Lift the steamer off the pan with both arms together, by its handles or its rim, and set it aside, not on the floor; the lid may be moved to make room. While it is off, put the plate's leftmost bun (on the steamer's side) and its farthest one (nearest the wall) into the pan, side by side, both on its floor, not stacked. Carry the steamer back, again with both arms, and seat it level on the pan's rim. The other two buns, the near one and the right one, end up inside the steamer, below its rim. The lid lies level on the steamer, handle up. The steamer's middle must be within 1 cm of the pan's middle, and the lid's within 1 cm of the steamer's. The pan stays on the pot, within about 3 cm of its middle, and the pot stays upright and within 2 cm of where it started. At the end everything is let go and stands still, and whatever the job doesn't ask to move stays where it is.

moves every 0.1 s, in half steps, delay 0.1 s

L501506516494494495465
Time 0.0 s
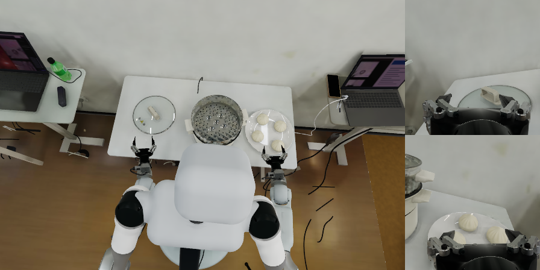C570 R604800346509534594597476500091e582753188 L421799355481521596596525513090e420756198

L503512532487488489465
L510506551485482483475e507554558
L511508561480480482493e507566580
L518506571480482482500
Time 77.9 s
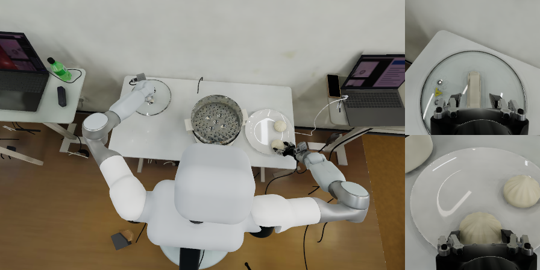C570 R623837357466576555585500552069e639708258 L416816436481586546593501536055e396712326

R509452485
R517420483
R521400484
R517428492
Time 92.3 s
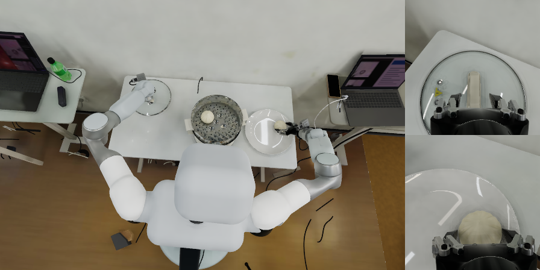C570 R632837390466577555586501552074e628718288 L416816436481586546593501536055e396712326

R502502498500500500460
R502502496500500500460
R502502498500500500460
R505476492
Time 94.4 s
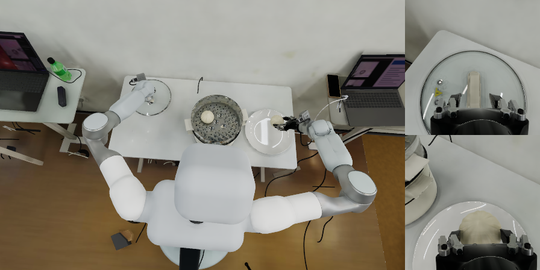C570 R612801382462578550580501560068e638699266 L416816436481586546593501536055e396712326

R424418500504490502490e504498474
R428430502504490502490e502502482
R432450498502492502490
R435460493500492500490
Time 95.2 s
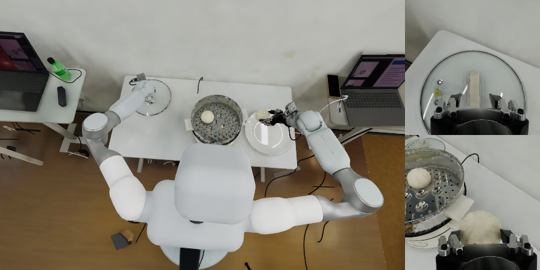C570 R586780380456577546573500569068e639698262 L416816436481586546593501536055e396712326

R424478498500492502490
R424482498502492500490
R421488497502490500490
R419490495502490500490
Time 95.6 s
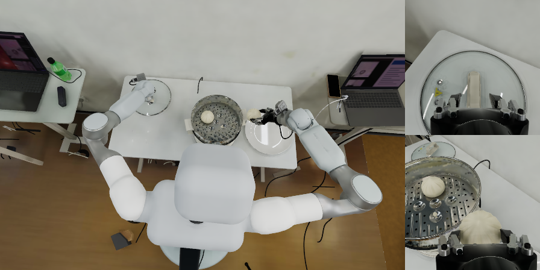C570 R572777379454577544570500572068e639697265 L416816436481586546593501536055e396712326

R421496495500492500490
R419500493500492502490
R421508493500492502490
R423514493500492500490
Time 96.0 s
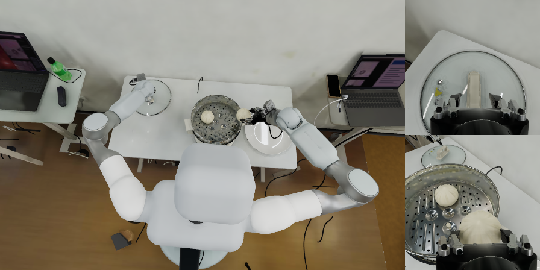C570 R559776379452577543567500574068e638698270 L416816436481586546593501536055e396712326

R423520493500490500490
R423522491500490500490
R427530492498490500490
R429538490498490502490
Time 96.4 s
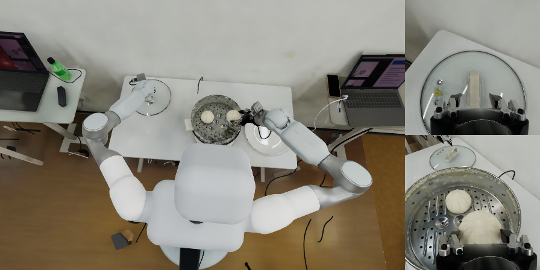C570 R544780378450577540563500578068e635699278 L416816436481586546593501536055e396712326

R437548493500490502490
R445554491498490500490e478504550
R467536495498494498490e483492536
R476532498
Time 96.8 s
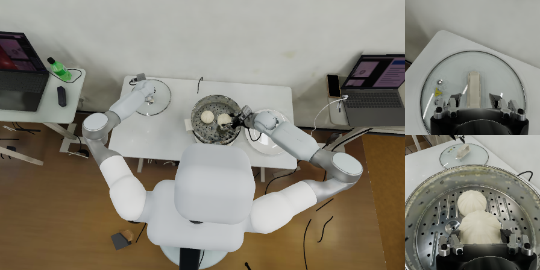C570 R534789376447577537558501582068e632701286 L416816436481586546593501536055e396712326

R480534506502496500490
R480542496
R488528497
R492522499
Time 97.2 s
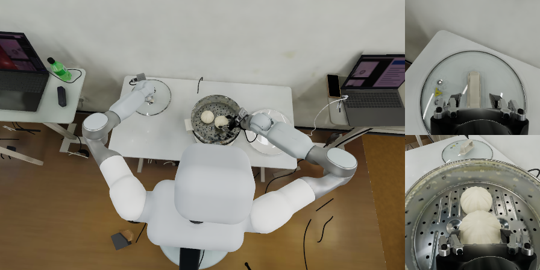C570 R530795376447577536556500583068e629702290 L416816436481586546593501536055e396712326

R496522502e491494515
R498526500e491494515
R498518502
R496512504
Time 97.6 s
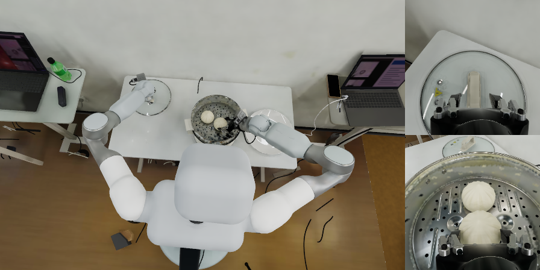C570 R530800376447577536556500583068e628702292 L416816436481586546593501536055e396712326

R496514502
R498518500
R498518500
R498510500
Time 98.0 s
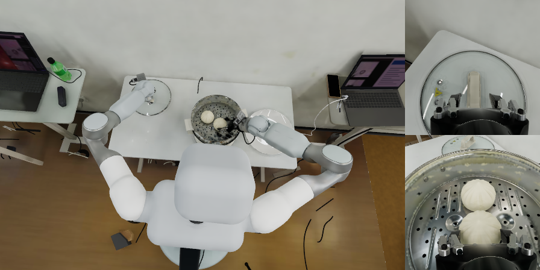C570 R529802376447577536556500583068e628703293 L416816436481586546593501536055e396712326

R498506500
R500504500
R500504500
R500504500
R500504500
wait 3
R500502500500500500524 L497520508
R500502500500500500524 L494540519
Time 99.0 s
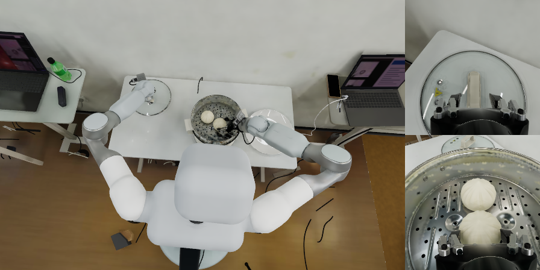C570 R529803376447577536556500583069e628703293 L416816437481586547593501536055e397712326

R510474495500500500521 L488550519
R517440492500500500507 L481548518
R516442499 L485532511
R526444502504504504500 L487524509
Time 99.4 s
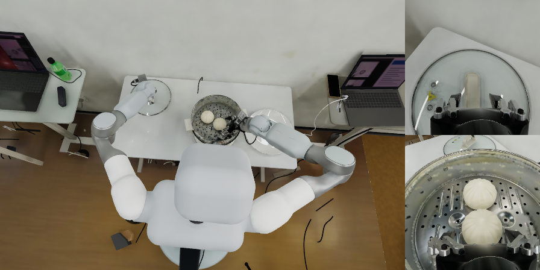C570 R531798374447577535556501583090e629701290 L416825441482586547593500536055e402717329

R538442493502506504500 L489522511
R548432494504508504500 L489526511
R534448499504506504500 L491520507
R540456497504508504500 L492508503500498500460
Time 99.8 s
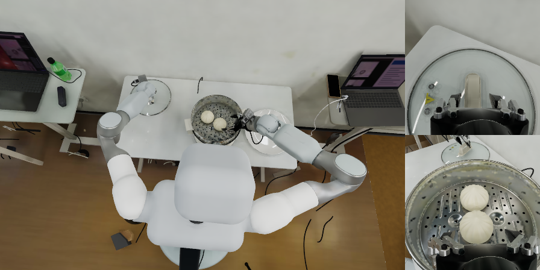C570 R537789373447576538558500581090e633698282 L415829443482586547593500536055e406720330

R551454492504508504500 L494502501500500500460
R546458494504508504500 L498502498500500500460
R552464496504508504500 L498488498500500500474
R557464489504508504500e515488439 L498474498500500500478
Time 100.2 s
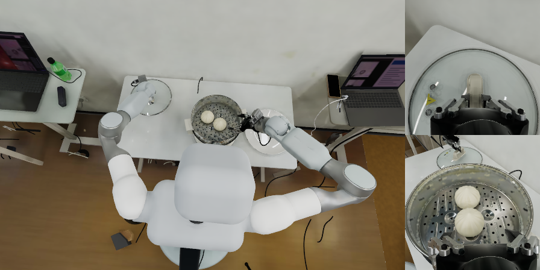C570 R546782371447574541562500579090e637696271 L414829443481587547593501536022e406720330

R571466490504510504500e514492429 L498454502500500500478
R573470490504510504500 L499438510502498500478
R575478490504510504500 L499452514
R575482488504508504500 L501476512
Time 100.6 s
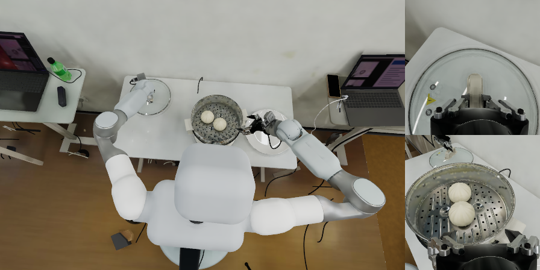C570 R556778369448573544565500576090e639695261 L414824441481587545593502537022e403717330

R577488489504508504500 L501490508
R581492489504510502500 L499490506
R581494487502510502500 L499490506
R577492487502508504500 L499490508
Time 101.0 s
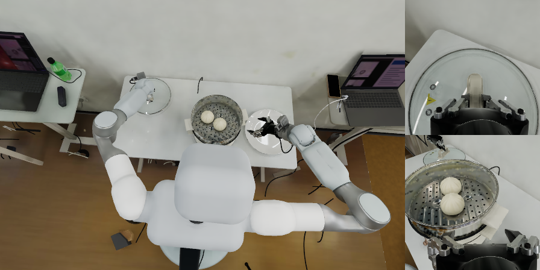C570 R572776365449571548569500573090e640697248 L414823442481587545593501537022e403716330

R573492490504508504500 L499490508
R563494491504508502500 L499492506
R551496492502508502500 L500496504
R530494497
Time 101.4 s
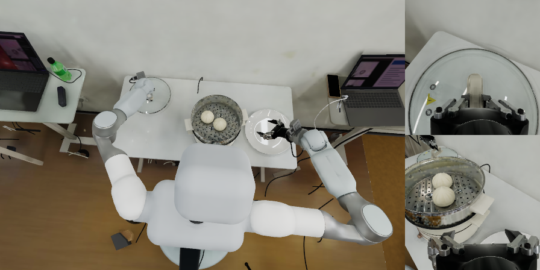C570 R584776363450569552572500570090e640698239 L414822443481587546593501537022e403716330

R524494498
R524494496502502502500
R526494498504504502500
R522494498
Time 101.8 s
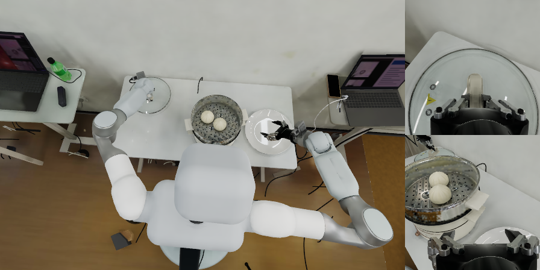C570 R589776362450568553573500568090e639698237 L414821443481587546593501537022e403716330

R520496496502504502500
R518496498
R518498496
R516498497500504502500
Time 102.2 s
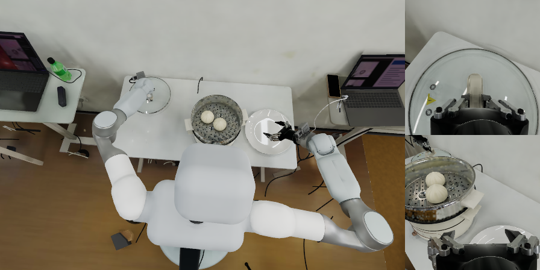C570 R592776361451568555574500567090e639698234 L414821443481587546593501537022e403716330

R512498499
R506496499
R502496500
R502496500
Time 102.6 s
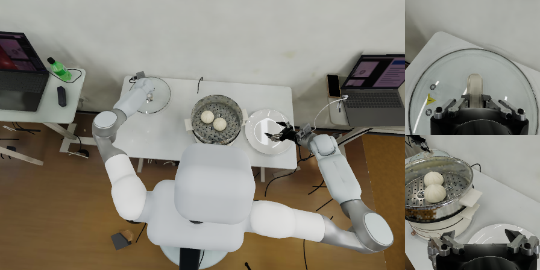C570 R594776361451567555575501566090e639698234 L414821443481587546593501537022e403716330

R502496500
R502496500
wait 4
L517476490500508500490
L536454481500516500490
L558428469500526500490
L571418462500530500490
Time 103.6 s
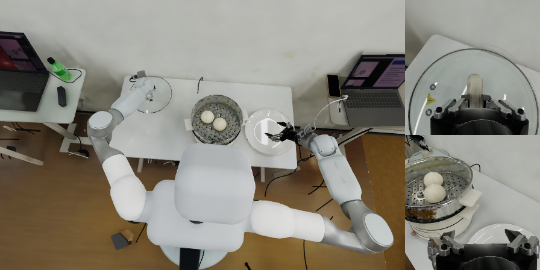C570 R594775361451567555575501566090e639698233 L418815441484586548595501530022e399712327

L577412459500532498490
L577412459500532498490
L573414460500532498490
L573412460500530500490
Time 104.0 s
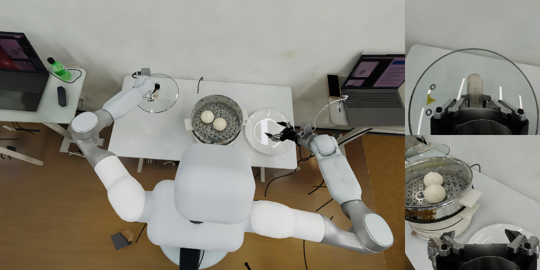C570 R594775361451567556575501566090e639698233 L432798433495587550600500509022e390702322

L573412460500530500490
L575410461500532498490
L575414461500530498490
L573420462502528498490
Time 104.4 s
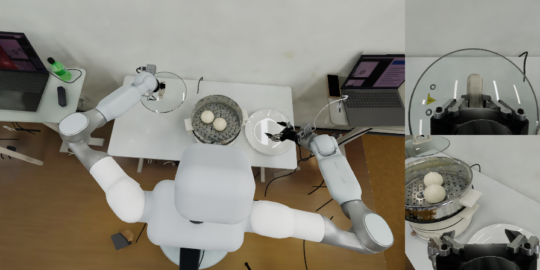C570 R594775361451567556575501566090e639698233 L446781425506587549599500487022e386694319

L569438462502526498490e499450492
L559452465500524500490e506438497
L553462467500522502490
L555466467500520500490
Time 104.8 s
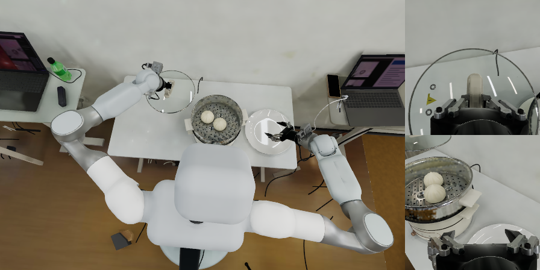C570 R594775361451567556575501566090e639698233 L459769418516586548595499470022e386685317

L557474463498520500490e516450501
L559478463498520500490e518450502
L559482465500520500490
L559486465500520500490
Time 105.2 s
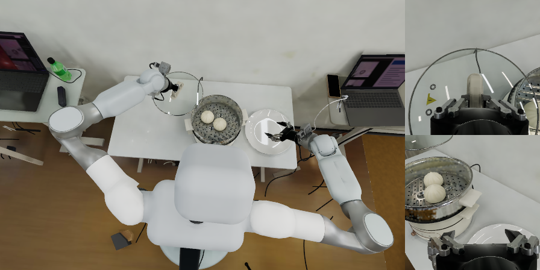C570 R594775361451567556575501566090e639698233 L471763412522586545590499457022e389676318

L561492461500520502490e521468508
L563494461500520500490e525464508
L561498461500518500490
L557502463498518500490
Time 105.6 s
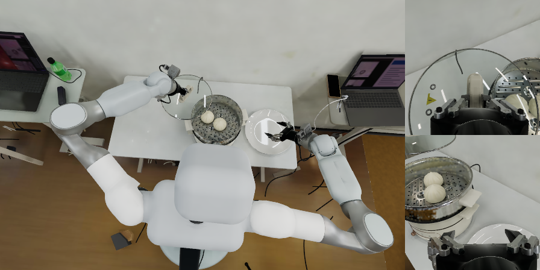C570 R594775361451567556575501566090e639698233 L483761405529586542583499445022e393671319

L563502462498518500490
L565502462500518500490e537466513
L565504460500518500490e541458513
L557502461498518502490
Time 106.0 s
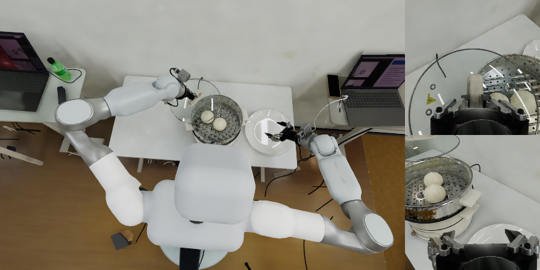C570 R594775361451567556575501566090e639698233 L496761398534586538576499435022e398667322

L557502463498518500490
L561502463500518500490
L563504461500518500490e547466510
L563504461498518498490e553458510
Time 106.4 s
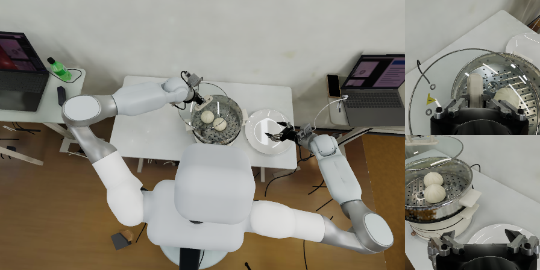C570 R594775361451567556575501566090e639698233 L508761391538586533567499425022e405663324

L532502477498510500490
L525504486500506502490
L531504483500508500490e538472501
L538502477498508498490e544464500
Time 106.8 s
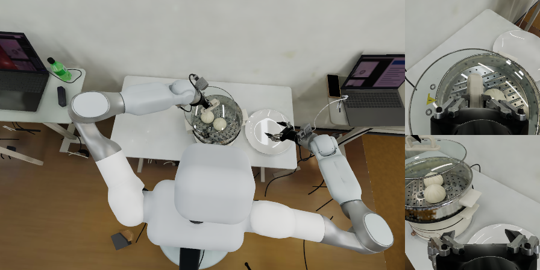C570 R594775361451567556575501566090e639698233 L517761386541586530560499420022e412657326

L517502487500504502490
L509508493500504502490
L513510491500506500490
L515512491e532478497
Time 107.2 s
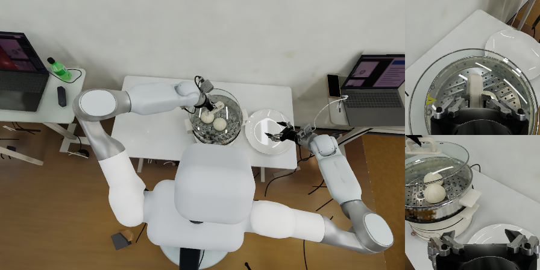C570 R594775361451567556575501566090e639698233 L521762383542586528556499417022e419653326

L513510491498502498490e536472495
L507510493498504502490
L504510498
L508510495500504500490
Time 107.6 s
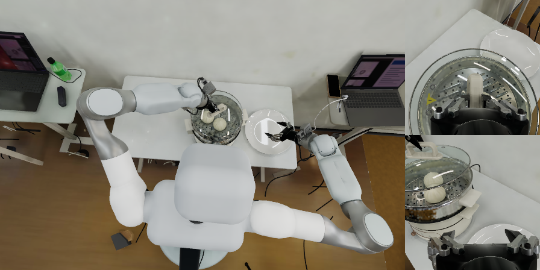C570 R594775361451567556575501566090e639698233 L524763381543586526553499415022e424650326

L506508496
L504506498e512492499
L502504498e512490497
hold
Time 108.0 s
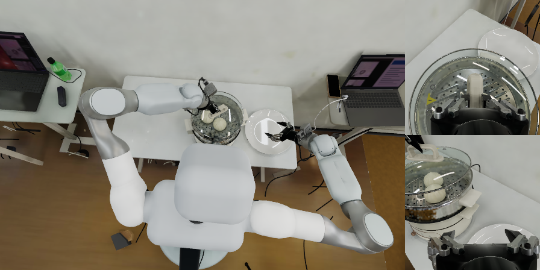C570 R594775361451567556575501566090e639698233 L525764380544586525552499414022e425649326

L496500502
hold
hold
hold
hold
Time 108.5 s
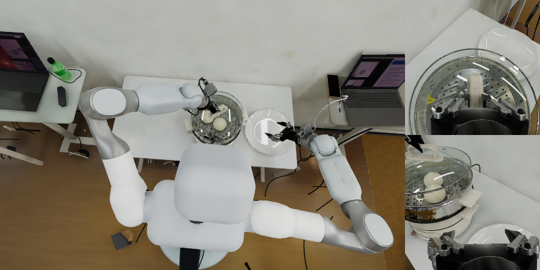C570 R594775361451567556575501566090e639698233 L525764380544586525552499415022e426649326

L496522498496500504490
L494538497495500506490
L496542494495500506490
L500534496497500506490
L502526500
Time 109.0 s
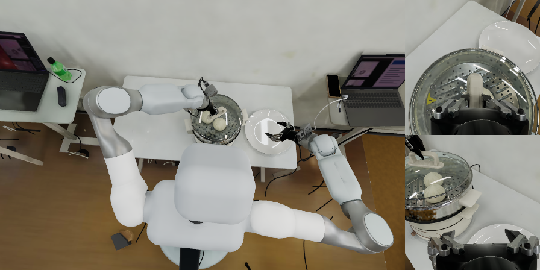C570 R594775361451567556575501566090e639698233 L524770380541588523552498415022e428651328

L502518500
L504512502
L510508505
L508510503502500498490
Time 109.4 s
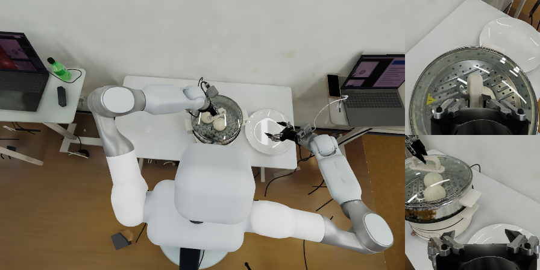C570 R594775361451567556575501566090e639698233 L525773380539589523552499415022e430652329

L504512500503500494490
L498514496503500494490
L496516494503500494490
L497512494
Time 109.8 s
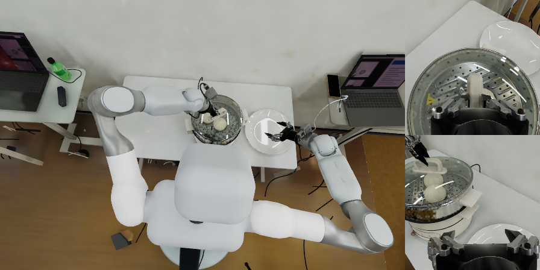C570 R594775361451567556575501566090e639698233 L526775381543587525553499415022e429654330

L498506496
hold
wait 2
L500502498500502500528
L500502498500502500528
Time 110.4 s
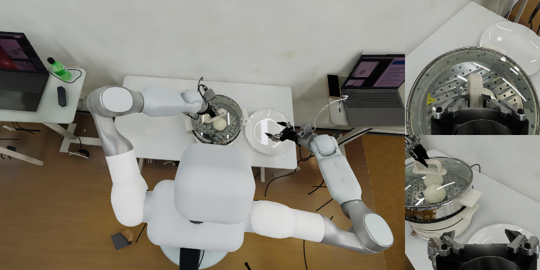C570 R594775361451567556575501566090e639698233 L525776381544586526553499415023e428655330

L498502498500500500524
L498504496498500502507
L497504494
L500504496
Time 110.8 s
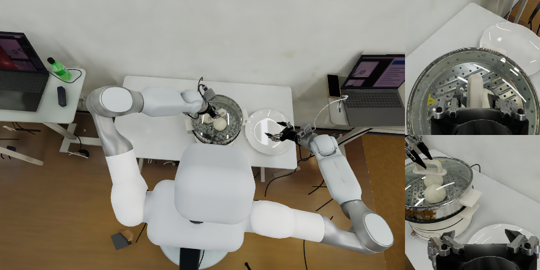C570 R594775361451567556575501566090e639698233 L525776381544586526553499415049e428655330

hold
L485474491
L471446484
L451436486504496498540
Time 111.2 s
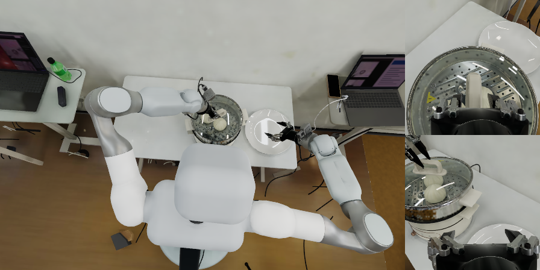C570 R594775361451567556575501566090e639698233 L523773379544586525552498415049e426653328

L440446483506494496540
L432464482504492496530
L432474484506490496511
L430482484506490496500
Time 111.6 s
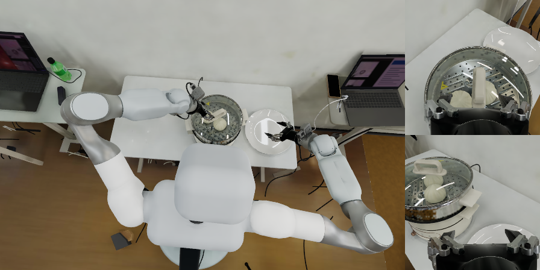C570 R594775361451567556575501566090e639698233 L512763377545584530556500417089e413647319

L430486482504490496500
L435488486504490496500e426514452
L445490487504492496500e434516457
L457492488504494496500
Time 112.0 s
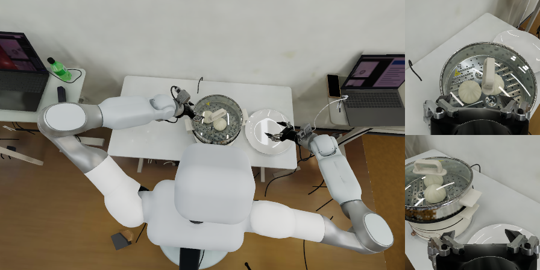C570 R594775361451567556575501566090e639698233 L499760375545581536562500421089e399648310

L475494494
L480496496500496498500
L478496496
L475498494502496500500
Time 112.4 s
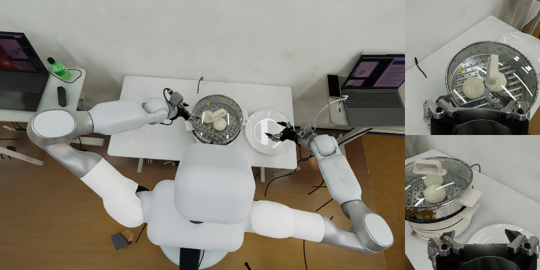C570 R594775361451567556575501566090e639698233 L493758373546580539564500423089e393650305

L482498496
L486498495
L484496497502498498500
L484498495
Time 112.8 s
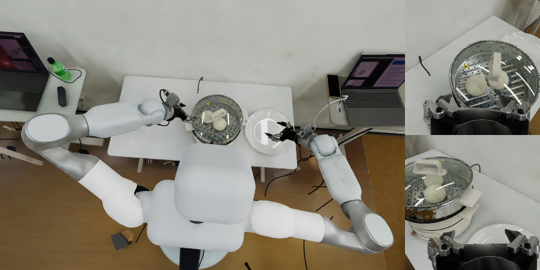C570 R594775361451567556575501566090e639698233 L490758373546579540565501424089e389650302

L484498495
L490498499
L496500498
hold
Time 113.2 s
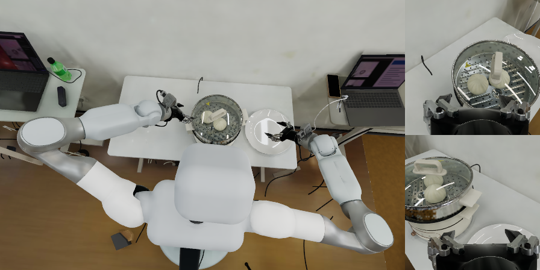C570 R594775361451567556575501566090e639698233 L488757372546579541566501425089e387651299

hold
hold
hold
hold
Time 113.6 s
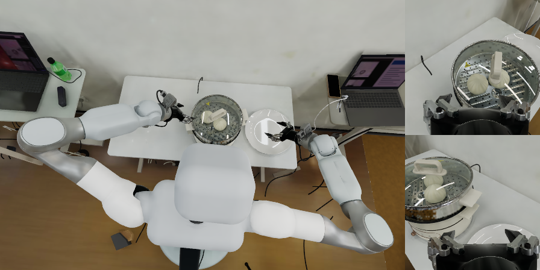C570 R594775361451567556575501566090e639698233 L488757372546579541566501425089e387651299

hold
hold
hold
hold
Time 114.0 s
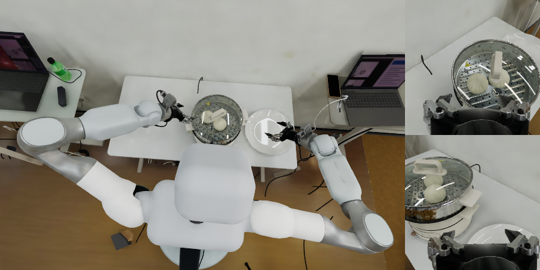C570 R594775361451567556575501566090e639698233 L487757372546579541566501425089e387651299

hold
hold
hold
hold
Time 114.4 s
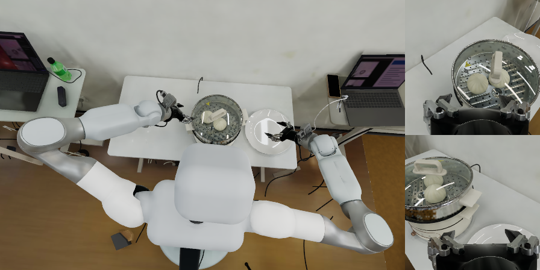C570 R594775361451567556575501566090e639698233 L487757372546579541566501425089e387651299

done
